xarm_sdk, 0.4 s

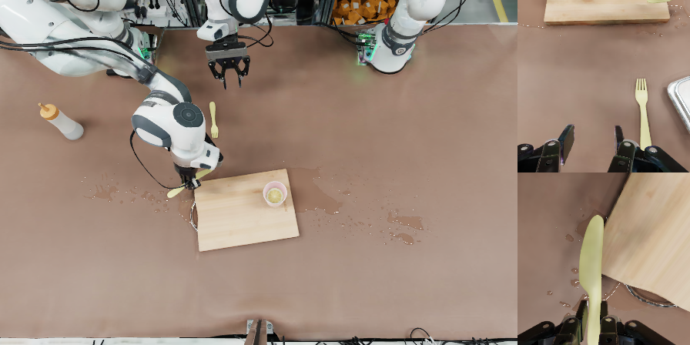R 549 -233 89, 16 -24 -96, 81 59 -1, 15. L 211 -85 149, 45 6 -89, 13 -99 0, 44. Camera 861 26 1043, -34 -2 -94, 0 100 -2
right.set_servo_cartesian([549.0, -233.4, 88.7, -179.5, 16.7, 126.3])
right.set_gripper_position(148)
left.set_servo_cartesian([211.1, -85.4, 149.2, -179.7, -26.9, 7.3])
left.set_gripper_position(442)

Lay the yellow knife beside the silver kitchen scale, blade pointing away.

right.set_servo_cartesian([507.0, -293.9, 92.8, -179.7, 17.9, 102.5])
right.set_gripper_position(0)
left.set_servo_cartesian([211.1, -85.6, 149.1, -179.8, -26.9, 7.3])
left.set_gripper_position(443)
